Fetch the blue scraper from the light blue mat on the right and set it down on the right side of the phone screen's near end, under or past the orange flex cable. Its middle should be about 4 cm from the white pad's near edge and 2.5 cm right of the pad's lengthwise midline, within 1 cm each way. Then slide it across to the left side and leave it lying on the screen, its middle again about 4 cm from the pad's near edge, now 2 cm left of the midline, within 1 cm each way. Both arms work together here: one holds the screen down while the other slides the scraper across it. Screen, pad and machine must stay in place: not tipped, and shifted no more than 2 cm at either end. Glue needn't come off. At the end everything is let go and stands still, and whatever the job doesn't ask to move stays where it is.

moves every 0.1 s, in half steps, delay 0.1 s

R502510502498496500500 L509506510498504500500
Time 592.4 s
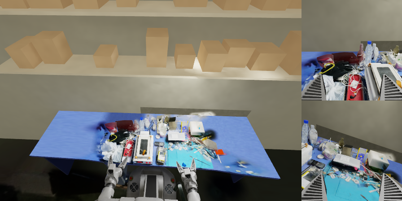C545 R567776359506539592595470507119e561733196 L437770367505537593600501495119e377710229

R506522504494492500500 L515510517498510502500
R510540507488484503490 L530520534496520504491
R513556511484478505490 L539530546492526504491e486530541
R511542509490484503495 L530518538494520504500e494530528
R513542511490482503492 L526514543496520504494
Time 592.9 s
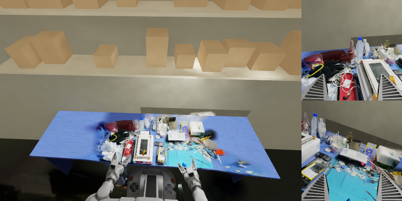C545 R569784360494547588594473520109e567739201 L444775373517541590598502481110e375713236

R513552511486476503492 L539524548494526504493
R513544513488482501500 L532520542496522504500
R515546513488482503491 L533518546496522504493
R517554513486476503491 L539526550492526504493
R515542513490480503500 L531518546494522504500
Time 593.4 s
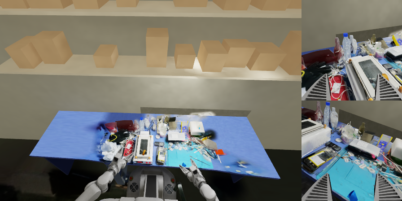C545 R572797362477556580589480540094e579745210 L453781383533546582592503461097e371715251

R513540515490480503492 L533516546496522504493
R515550515486478503492 L539524550494526504493
R517540515488482501500 L531516548496522506500
R515538517490480503491 L529510553498522506493
R513548515486476505491 L539516554496526504492e507476600
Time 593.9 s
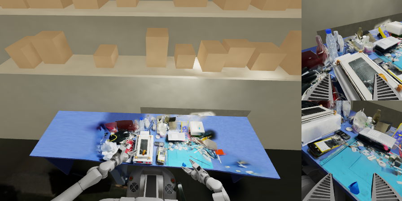C545 R575810364463564567581487557081e593748224 L462788393548553570582503443086e368711273

R515540515490480503500 L527504557498522504500e510492578
R515536517490480501492 L526486573502522504493
R511544513488480503492 L532492572500524504493
R515534517492482502500 L526482579504522506500e519568555
R513516515496488500500 L528474577504518504494e523572549
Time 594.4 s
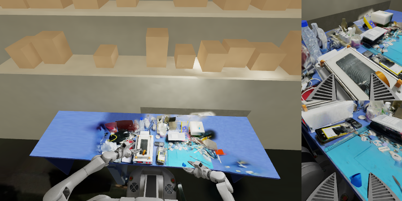C545 R578823366450570551569497572066e603749239 L470797401559559555567501426073e371713292

R509506514498494500500 L529488553500514498494
R502506508498496502500 L522492541500512500500
R500504504498496502500 L516496533500510500500
R500502504 L514496527500508500500
R498502504 L509498522500506500500
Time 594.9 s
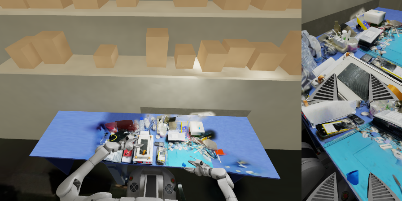C545 R580826368447571547566499575066e606749246 L476798411565560546558501418067e376723302

L507498518500504502500
L505500514500504502500
L505500512
L505502512500504500500
L507504510
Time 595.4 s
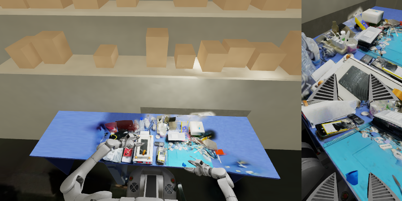C545 R580826368447571547565499576066e606750247 L478798414566561543554500416067e378725307

L505500512500504500500
L504498508
L500496508
hold
hold
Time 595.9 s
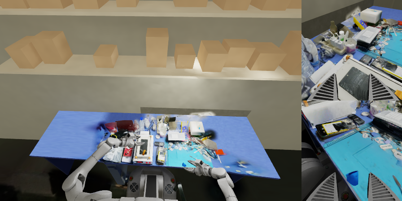C545 R580826368447571546565500576066e606750247 L479798415567561541552500415067e379726309

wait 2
R492510504498498500495 L506508502500500500495
R487520511498498500495 L510516503500500500495
R491520517502500498492 L510514505500498500492
R495518516502502498492 L506508506500498500492
R497518512500500498492 L504508504500500500492
R501514512500500498492 L502508504500500500492
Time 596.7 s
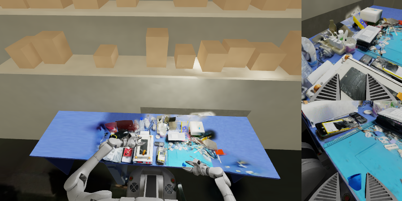C545 R576830370445571545564501577054e605751250 L481801416567561541552500415053e381728310

R503508510502502498493 L502504502500500500492
R504506506502502498495 L504506500500500500492
R502510502 L504508502500500500492
R502512500 L504508504500500500492
R504508502 L502504504500500500492
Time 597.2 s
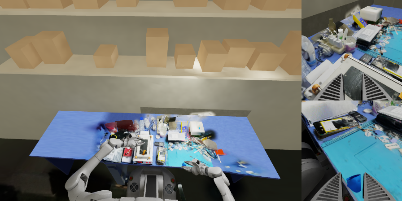C545 R575832371446571545565501576045e604752251 L482803416567562541552500415036e381729311

R504506504 L504504502500500500492
R504508502 L504508502500498500492
R506506502 L504506502500498500492
R506504502500500498495 L500504500500500500492
R504504502500500498495 L498504500500500502492
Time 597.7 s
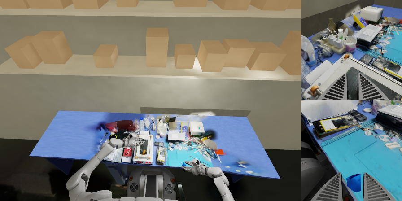C545 R575833371446571545565501576044e604753251 L483804417567561541553500415019e382730311

R504504500500500498492 L498502500500500502493
R504504500500500498492 L500500500500500500494
R502502500500500498492 L500500500500500500495
R502502500500500500492 L500500500500500500495
R502500500500500500492
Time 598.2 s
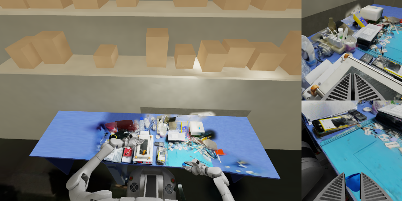C545 R576833371446571545565500576030e604753251 L483804417567562541552500415001e382730311

R500500500500500500492
R500500500500500500495
R500500500500500500495
R500500500500500500506
hold
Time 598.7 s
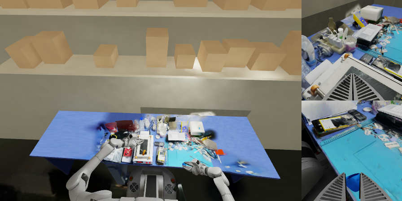C545 R576833371446571545565500576029e604753251 L483804417567562541552500415000e382730311

hold
hold
R496486500
R490470503500498500500
R472442510502492502500
R457422512502486504500
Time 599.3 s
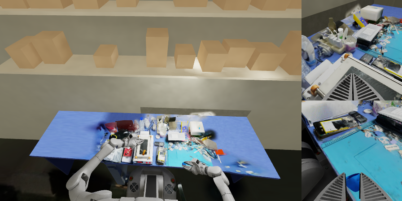C545 R574830372446571545564500577029e605752252 L483804417567562541552500415000e382730311

R445434519502482504500
R439452523502480506500
R435458524502478506500
R465468522502488504500
R463468524504488504500
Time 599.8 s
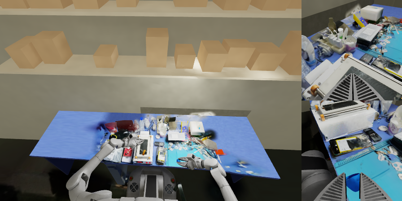C545 R560818375437569536551501586029e608751260 L483804417567562541552500415000e382730311

R443472519502482506500
R435464528504478506500e509492564
R461470526504486504500e513486547
R466466530504486502500
R445468525502480504500
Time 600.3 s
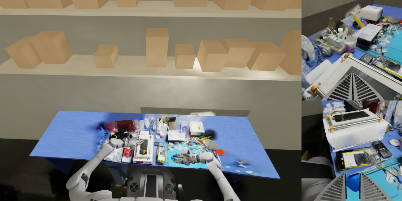C545 R548814378430566527538503593029e608750271 L483804417567562541552500415000e382730311

R440460533504478506500
R462468530506488504500
R459468528506488504500e500488546
R443472521502480504500e495488560
R444456537506480506500
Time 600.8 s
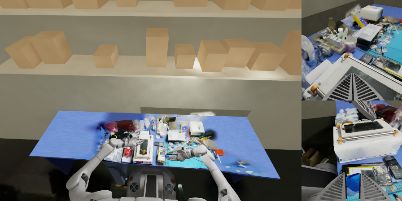C545 R534809381424564515522504597029e606751284 L483804417567562541552500415000e382730311

R460462532506488506500
R455472524504486504500
R441476519502482504500e483488563
R429466528504480506500e478482571
R466466532506490506500
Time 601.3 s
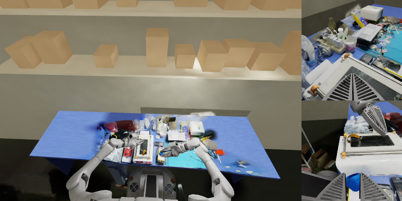C545 R520804385421561503506503600029e601751298 L483804417567562541552500415000e382730311

R457476524504490506500
R439490513502486504500e475492547
R435488516502488504500e479486547
R439484523504492504500
R433498518504494504500
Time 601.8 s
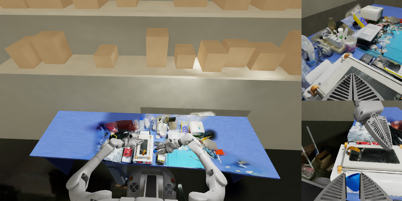C545 R508802389419559496496501600029e595749309 L483804417567562541552500415000e382730311

R447504511
R456506506500496502500e487492521
R458512506e491488523
R463498516
R466498510
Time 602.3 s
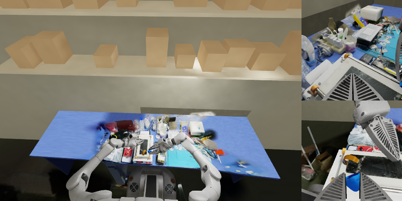C545 R495805391419559494493501600029e590749315 L483804417567562541552500415000e382730311

R478500503
R484502501
R486506503500500502500e503490510
R486506503e503486512
R493494512
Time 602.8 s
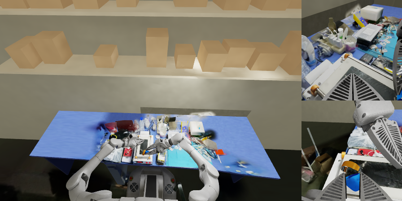C545 R489807390419558493492501600029e588749316 L483804417567562541552500415000e382730311

R490496509
R490498503
R490498501
R488500503
R488502503e503488510
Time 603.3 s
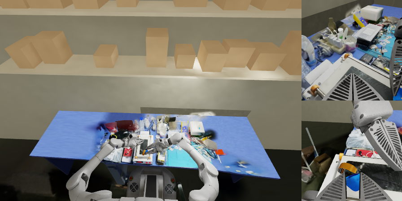C545 R488807391419558493492500600029e587748318 L483804417567562541552500415000e382730311

R494500502500500500514e506488508
R506498506502500498511
R506500504500500500507
R504500504
hold
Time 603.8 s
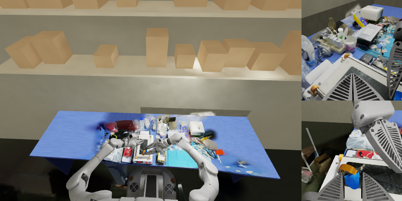C545 R487807391419558493492500600038e587747319 L483804417567562541552500415000e382730311

hold
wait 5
R498498498500502500500 L500506500
R496498496 L500512500
R496500496500504500500 L500514500
R496500498 L500514500
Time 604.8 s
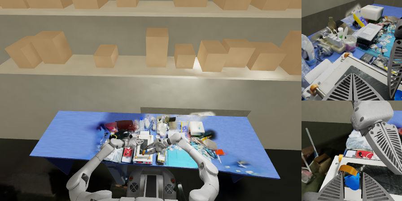C545 R486807391418558494492500600039e588746319 L483806417567562541553500415000e382730311

L500512500
L500512498
Re510490501 L500510498
Re510490501 L500508498
R502498504502502498495 L500506498
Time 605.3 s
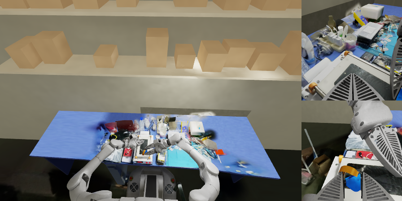C545 R486807391418557495494500600039e589746318 L483808417567561542553500415000e383731311

R498502498500500500495 L498506498
R502504498500500500492 L498506498
R500502500500500500492 L498506498
R498502498500500500492 L498506498
R498500498500500500492 L498506498
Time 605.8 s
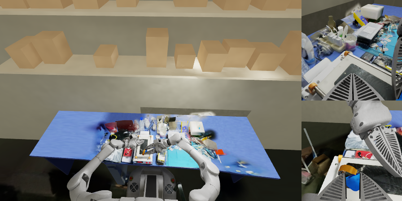C545 R486807391418558495494500600029e589746318 L483808417567561542552500415000e383731311

R500500500500500500495 L498506498
R500500500500500500495 L498506498
R500500500498500504506 L498506498
R500498500499500510500 L498506498
R496498498499500516500 L498506498
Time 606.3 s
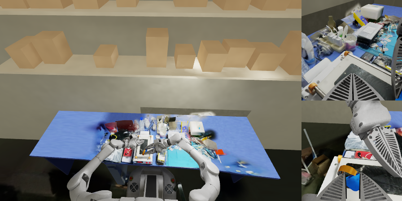C545 R486807392417556495494500600029e589746318 L483808417567561542552500415000e383731311

R496498500497500522500 L498506498
R490500501497500520500 L498506498
R484502503499500516500 L498506498
R480500503499500514500 L498506498
R480500503499500514500e476510505 L498506498
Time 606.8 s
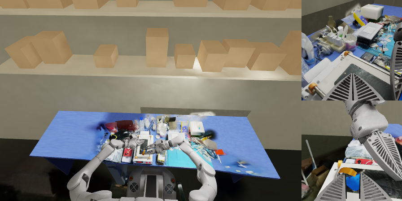C545 R484807392410543494494500600029e584750317 L483808417567561542552500415000e383731311

R482500503499500514500e474508507 L498506498
R486498507501500512500 L498506498
R488498505500500508500 L498506498
R488500501500500508500 L498506498
R490500503500500508500 L498506498
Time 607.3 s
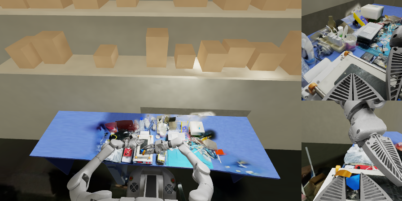C545 R480807392406534494494500600029e577752319 L483808417567561542552500415000e383731311

R488500503498500508500 L498506498
R490498503498500506500 L498506498
R490498503500500506500 L498506498
R492498502500502508500e476500507 L498506498
R492498502500502508500e480500507 L498506498
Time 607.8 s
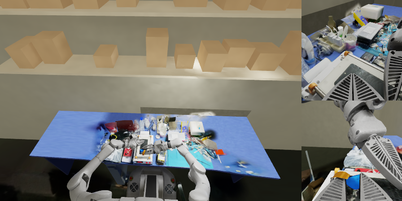C545 R478807393404529494494500600029e571754320 L483808417567561542552500415000e383731311

R496500502 L498506498
L498506498
L498506498
L498506498
L498506498
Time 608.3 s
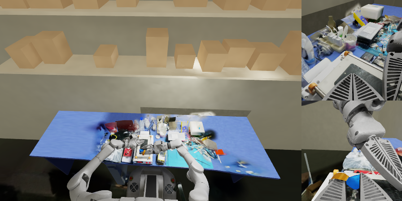C545 R477807393404526495495500600029e569754320 L483808417567561542552500415000e383731311

L498506498
L498506498
L498506498
L498506498
L498506498
L498506498
L498506498
L498506498
R500498500500500500514 L498506498
R500498500500500500509 L498506498
R500500500500500500505 L498506498
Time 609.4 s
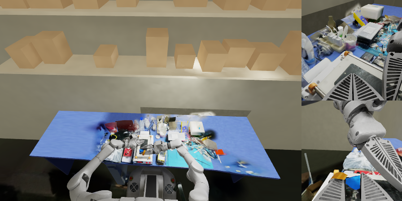C545 R477807393404526494494500600035e569754320 L483808417567561542552500415000e383731311

L498506498
L498506498
L498506498
R516496501 L498506498
R532494502 L498506498
R554488505 L498506498
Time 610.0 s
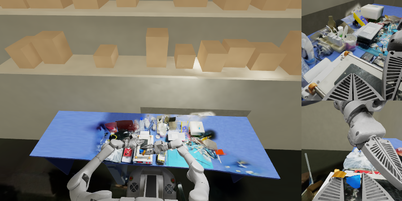C545 R479807393404526494494500600037e570754320 L483808417567561542552500415000e383731311

R569482510 L498506498
R549488509 L498506498
R546482507500502500515 L498494498500500500507
R558470505500500500515 L496482496500500500507
R558472507500500500509 L496476496500500500507
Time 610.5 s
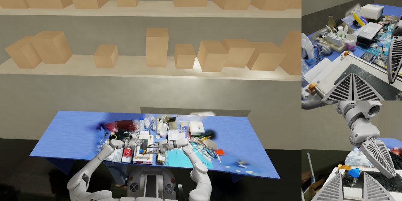C545 R492803393404526494494500600046e575752320 L482807417567561542552500415001e383730311

R540480506500500500510 L487464491500500500540
R526486505502500498509 L479458487500500500540
R518486505504500500505 L479464487500500500540
R514492503 L483472487498500500526
R512494501 L487476489498500500514
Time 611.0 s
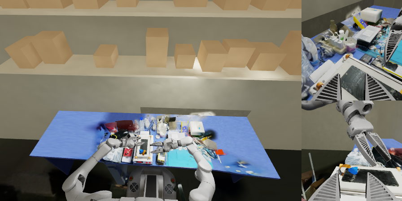C545 R499799394404526494494500600058e582749320 L479799415567562542552501415056e379726308

R510496501 L492482492
R506496502 L494486492500500500526
R504498500 L496484492500500498526
L496486494500500498514
L498488496
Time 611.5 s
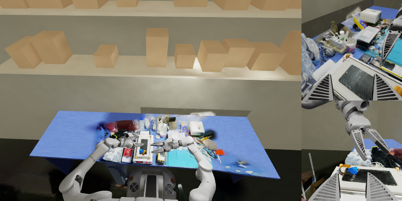C545 R501798394404526495494500600058e583748320 L476796413567562542553500415088e377723306

L500486496
L498486496
Re506490506 L498486496
Re506490506 L502488496
R503494510 L504490496
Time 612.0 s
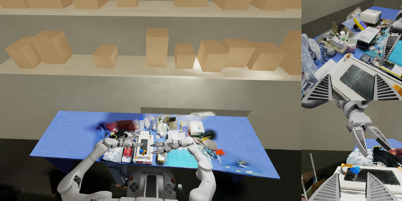C545 R501799393404526494494500600058e584747320 L475794412567562542553500415089e376721305

R502500504 L504494498
R502506498 L502494500
R500504496 L502494500
R498502496 L504494500
L502496500
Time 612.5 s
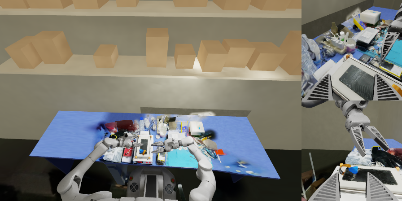C545 R501799394404526494494500600058e584747321 L475794412567562541553500415089e376721305

L502496500
hold
hold
hold
hold
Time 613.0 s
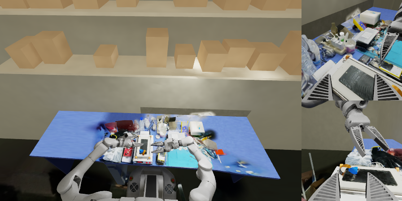C545 R501798394404526494494500600058e584747321 L475793412567562541553500415089e376721305

hold
hold
hold
hold
hold
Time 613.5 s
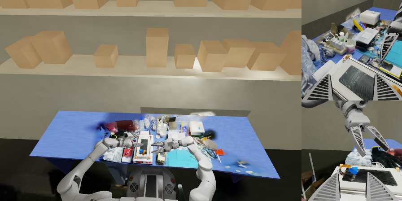C545 R501798394404526494494500600058e584747321 L475793412567561541553500415089e376721305

hold
hold
hold
hold
hold
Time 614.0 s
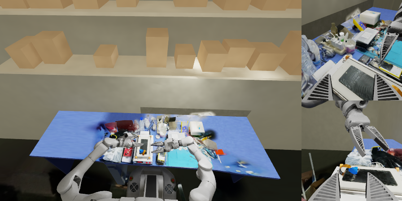C545 R501798394404526494494500600058e584747321 L475793412567561541553500415089e376721305

done
